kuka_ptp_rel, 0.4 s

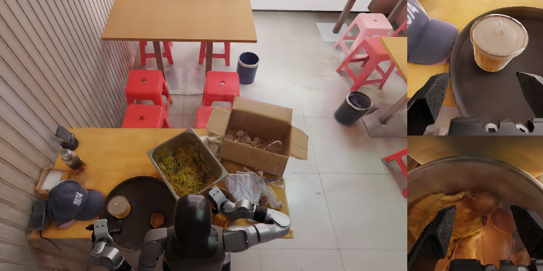R joints -34 -75 40 -53 99 41 -40, 202 -74 81, 49 43 -76, 66 -75 0, 65. L joints 31 18 75 -36 -14 55 -64, 97 370 96, 78 13 -61, 17 -98 1, 81. Camera -151 -12 1193, 54 -1 -84, 0 -100 2

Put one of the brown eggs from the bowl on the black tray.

R: PTP_REL {A1 1.01, A2 4.55, A3 2.56, A4 0.36, A5 -0.06, A6 -2.11, A7 -8.48}
R: GRIP(65.2)
L: GRIP(82.2)
